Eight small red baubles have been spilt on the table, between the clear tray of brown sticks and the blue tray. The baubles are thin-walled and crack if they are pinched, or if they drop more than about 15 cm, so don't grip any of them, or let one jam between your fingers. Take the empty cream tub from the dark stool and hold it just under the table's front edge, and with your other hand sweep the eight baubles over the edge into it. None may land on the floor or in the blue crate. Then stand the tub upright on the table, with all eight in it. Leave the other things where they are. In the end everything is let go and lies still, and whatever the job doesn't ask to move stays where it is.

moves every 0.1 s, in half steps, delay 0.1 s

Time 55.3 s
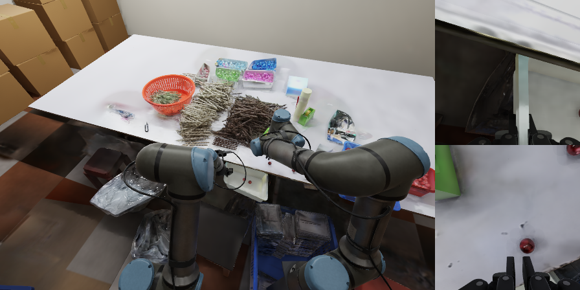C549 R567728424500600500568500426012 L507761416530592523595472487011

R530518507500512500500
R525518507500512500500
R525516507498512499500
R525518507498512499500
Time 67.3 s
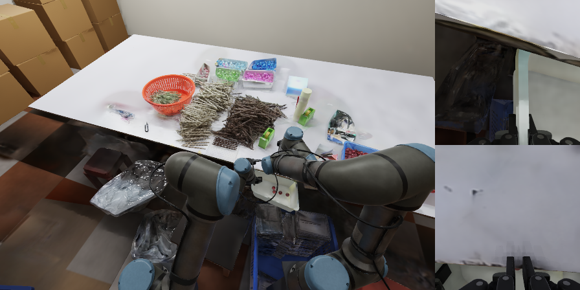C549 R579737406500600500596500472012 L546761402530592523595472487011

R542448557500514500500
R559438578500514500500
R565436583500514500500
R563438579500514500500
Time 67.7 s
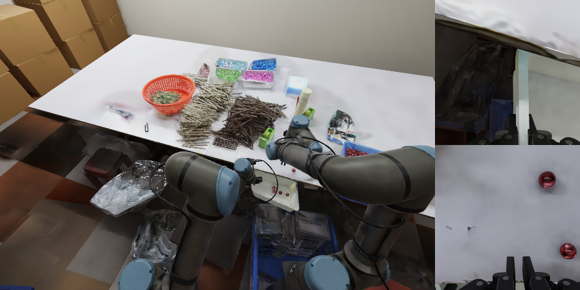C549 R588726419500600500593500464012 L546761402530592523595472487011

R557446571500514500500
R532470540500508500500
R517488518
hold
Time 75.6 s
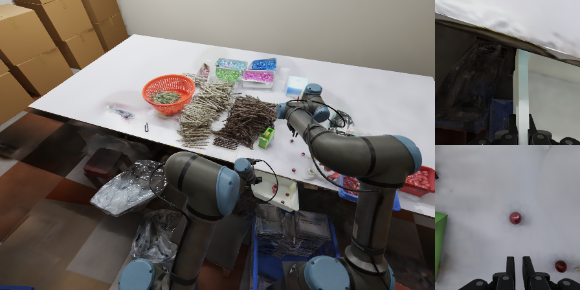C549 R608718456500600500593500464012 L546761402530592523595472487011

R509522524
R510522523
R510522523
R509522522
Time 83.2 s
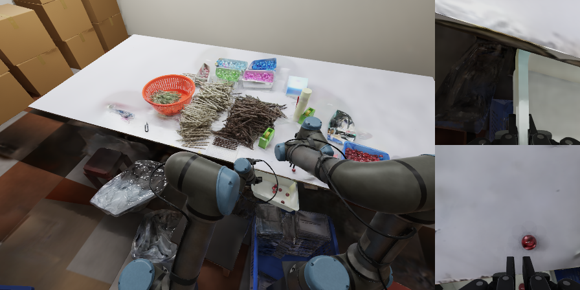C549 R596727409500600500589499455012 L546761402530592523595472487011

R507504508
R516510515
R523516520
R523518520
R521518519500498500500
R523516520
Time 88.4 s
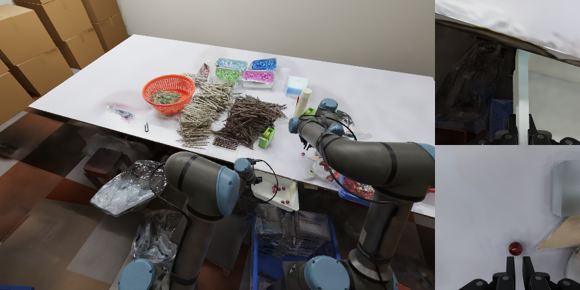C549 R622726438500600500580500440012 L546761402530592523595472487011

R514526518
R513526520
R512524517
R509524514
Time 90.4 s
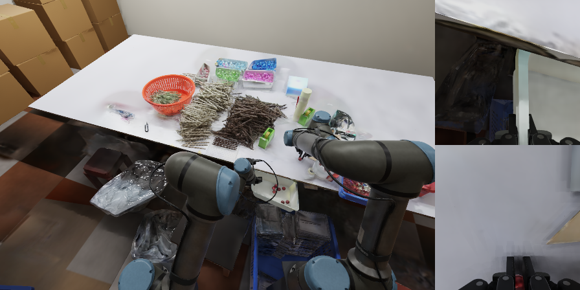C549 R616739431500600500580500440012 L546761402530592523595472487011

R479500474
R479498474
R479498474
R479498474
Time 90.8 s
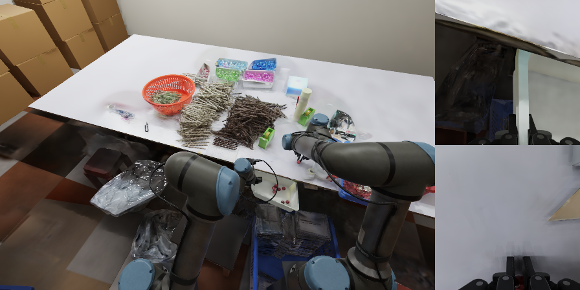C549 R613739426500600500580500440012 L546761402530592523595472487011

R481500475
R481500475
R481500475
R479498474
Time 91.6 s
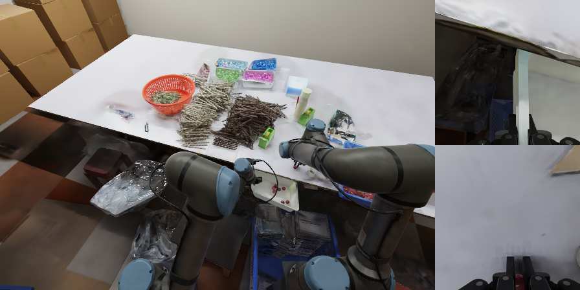C549 R606739417500600500580500440012 L546761402530592523595472487011

R480500477
R480498477
R481498475
R479498474
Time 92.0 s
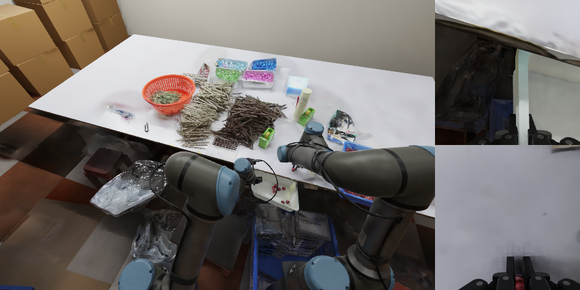C549 R602739412500600500580500440012 L546761402530592523595472487011

R479500474
R479500474
R481500473
R479500474
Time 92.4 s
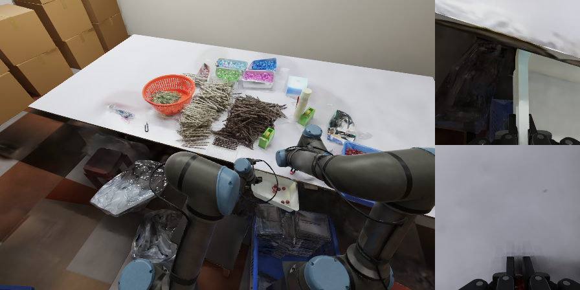C549 R599739407500600500580500440012 L546761402530592523595472487011

R480500477
R480500477
R481498475
R481498473
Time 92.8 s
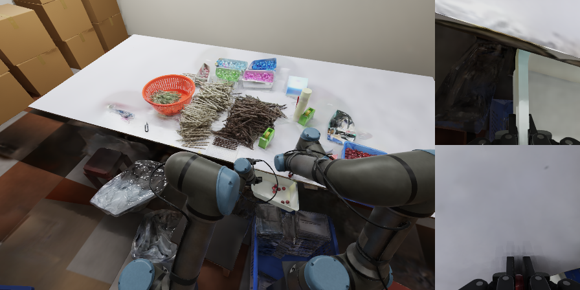C549 R595739403500600500580500440012 L546761402530592523595472487011

R481498475
R484486488503494500500
R487472500504488498500
R490436507505484496513
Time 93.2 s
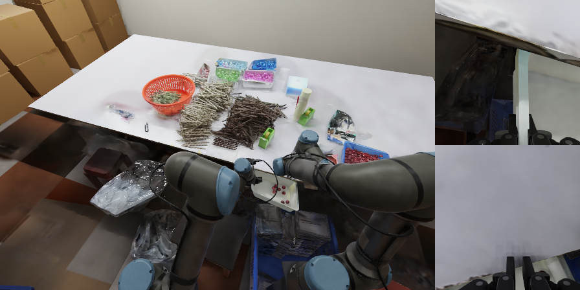C549 R592737400501600501582500442012 L546761402530592523595472487011

R492412507505484496513
R493380510508484496530
R493374510508484496518
R490366510508486496533
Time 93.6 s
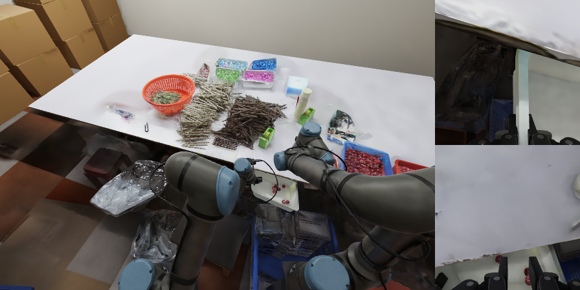C549 R591718402503600505587500451037 L546761402530592523595472487011

R490366510507486498521
R490364510507484498533
R490364510507484498521
R491378508506484495529
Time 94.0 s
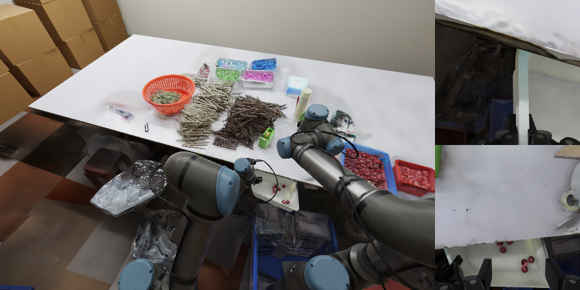C549 R589694403504599510591501460070 L546761402530592523595472487011

R492390507506484495517
R496436505504490498512
R499472502
hold
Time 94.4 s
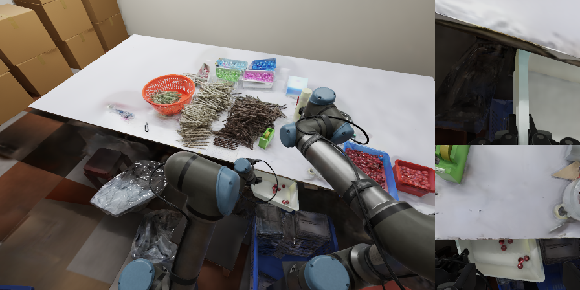C549 R588680404504599513594500466087 L546761402530592523595472487011

hold
hold
L496500489
L491500478
L490498470
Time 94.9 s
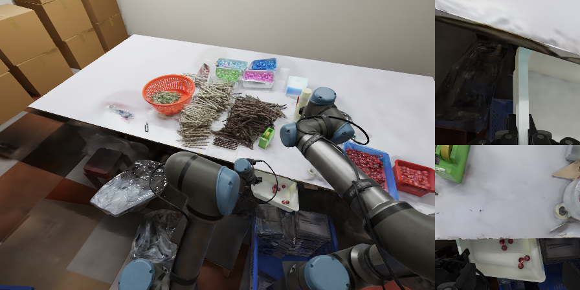C549 R588680404504599513594500466087 L545761400530593523595472487011

L490496470
L490498470
L491498476
L494492478
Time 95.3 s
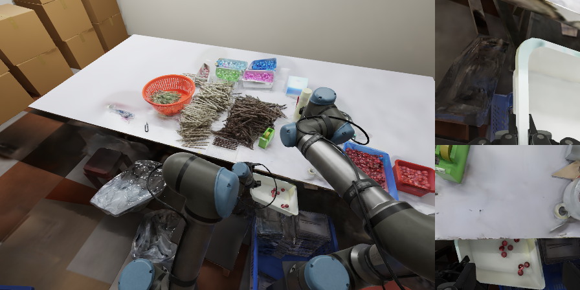C549 R588680404504599513594500466087 L543761395530593523595472487011

L494488478
L496478482
L497474488
L500452497
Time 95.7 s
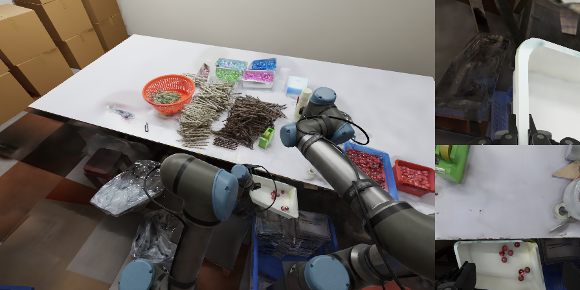C549 R588680404504599513594500466087 L542758392530592523595472487011

L502438501
L504404508
L504386511
L505370514
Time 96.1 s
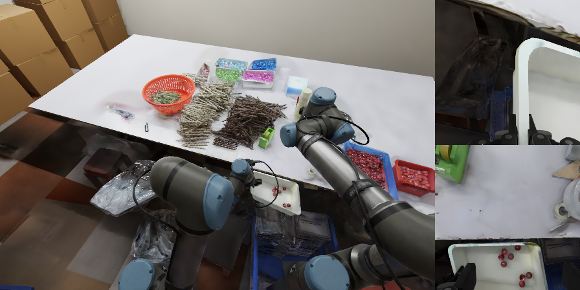C549 R588680404504599513594500466087 L542744392530593523595472487011

L506370515
L515380537500490500490
L521390559500482500490
L531410584502472501490
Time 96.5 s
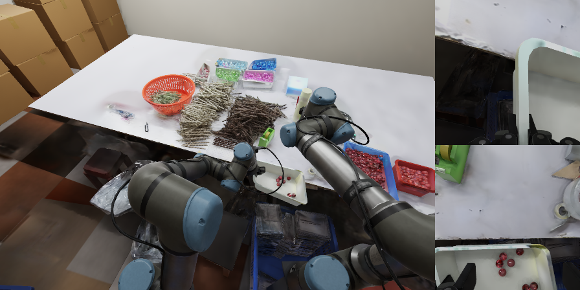C549 R588680404504599513594500466087 L544722398529593524596472493011

L535422592502470501490
L534444584502474501490
L527456571500478500490
L515478537500488500490
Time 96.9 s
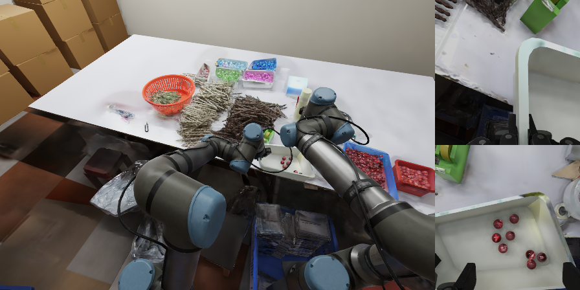C549 R588680404504599513594500466087 L550710413524593530596473508011

L508490516
hold
hold
hold
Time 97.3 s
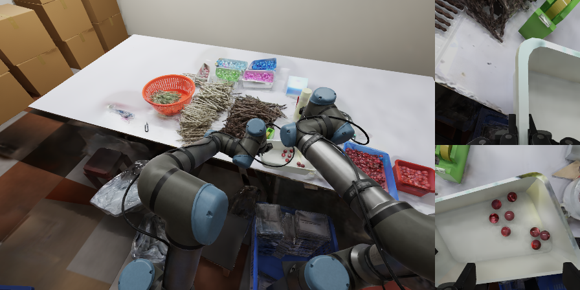C549 R588680404504599513594500466087 L551708415523593530596473511011

hold
hold
hold
L502510507
L505518514500498500490
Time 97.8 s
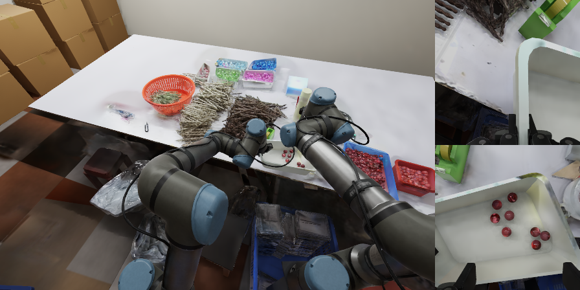C549 R588680404504599513594500466087 L551709415523593530596473511011

L507526520
L507524520500496500490
L507524520
L506522522500494500490
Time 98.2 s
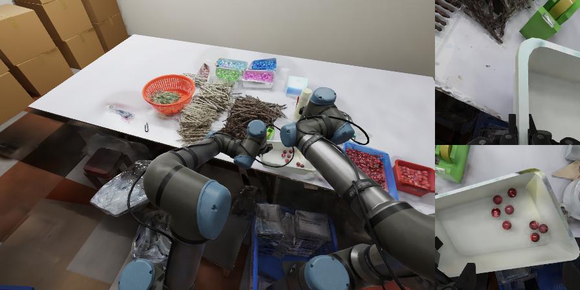C549 R588680404504599513594500466087 L552714419522593530596473512011

L509524522
L507522520
L507522518500496500490
L505522519
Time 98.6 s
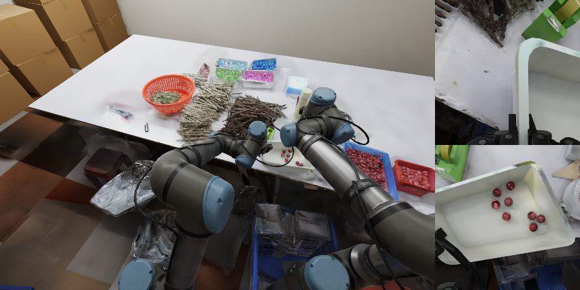C549 R588680404504599513594500466087 L553718422521593531595473515011

L507524520500494500490
L508522519
L505524516
L503526512
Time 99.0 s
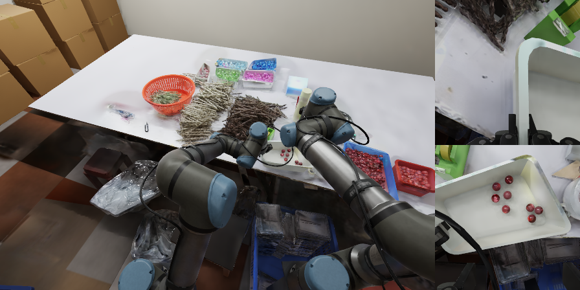C549 R588680404504599513594500466087 L554723425520593531595473517011

L503528510502498501490
L502528507
L502530504
L502522501
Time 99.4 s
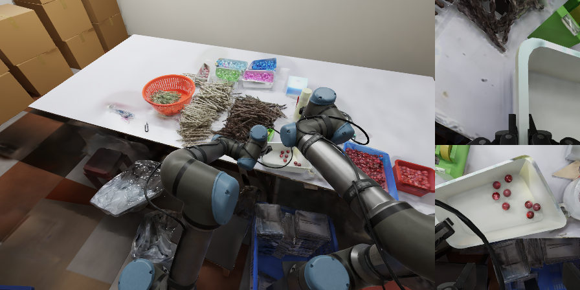C549 R588680404504599513594500466087 L555728426520593532595474518011

L500516500
L500508500
L500508500
L500506500498500499522
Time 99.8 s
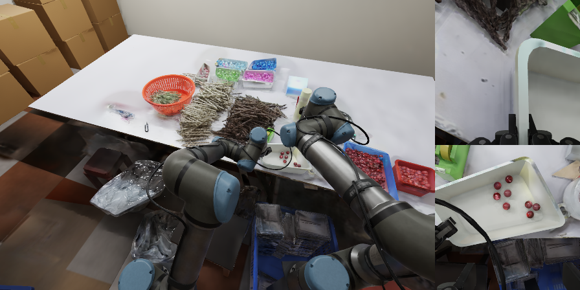C549 R588680404504599513594500466087 L555730426520593532595474518011

L500504500498500499522
L500502500500500500522
L497500500500500500514
hold
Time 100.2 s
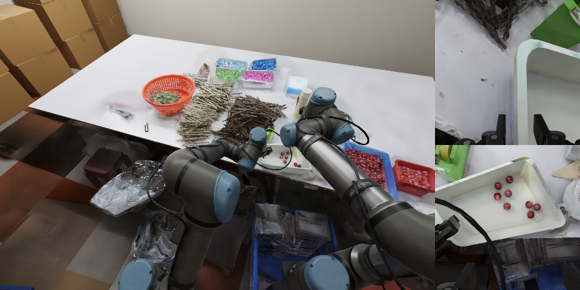C549 R588680404504599513594500466087 L555731426520593532595474518033

hold
hold
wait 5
L496484495500500500510
L493466490500500500510
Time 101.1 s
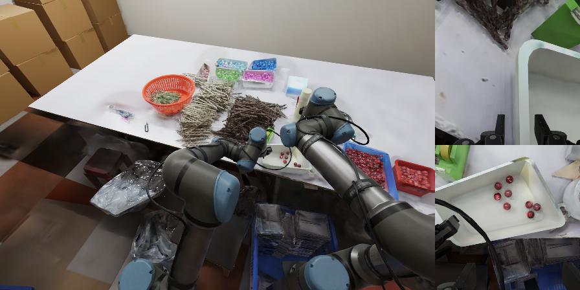C549 R588680404504599513594500466087 L555730426520593532595473518034

L487438477500500500529
L483424472500500500520
L480414470500500500535
L482414471500500500522
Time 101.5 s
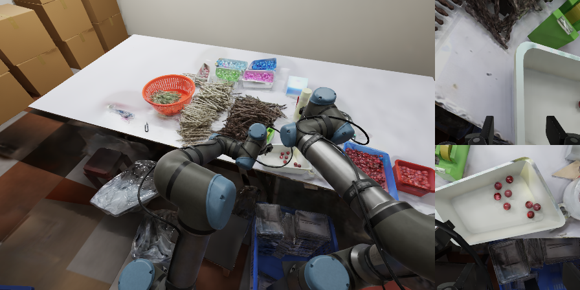C549 R588680404504599513594500466087 L552718422520593532595473518063

L485428476500500500524
L489444479500500500514
L494472488500500500508
L496488495
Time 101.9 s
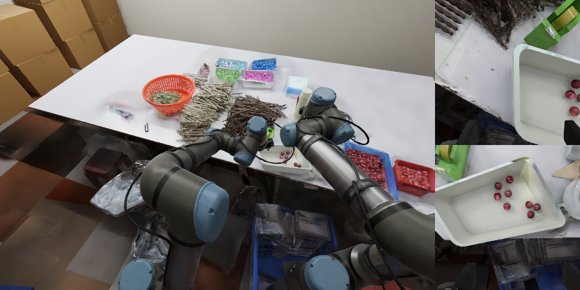C549 R588680404504599513594500466087 L550706418520593532595473518087

hold
hold
hold
hold
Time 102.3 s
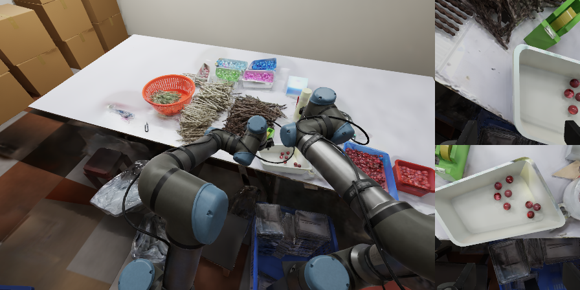C549 R588680404504599513594500466087 L549706418520593532595473518087

hold
hold
hold
hold
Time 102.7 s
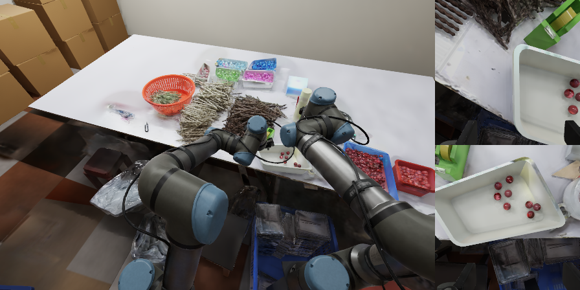C549 R588680404504599513594500466087 L549706418520593532595473518087

hold
hold
hold
hold
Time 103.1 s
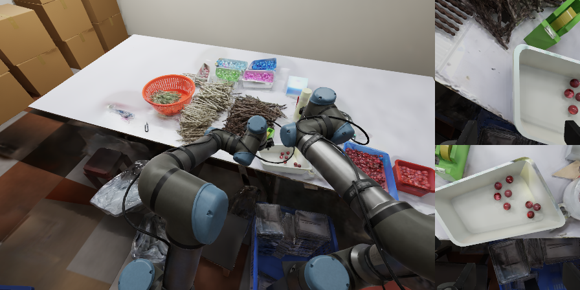C549 R588680404504599513594500466087 L549706418520593532595473518087

done
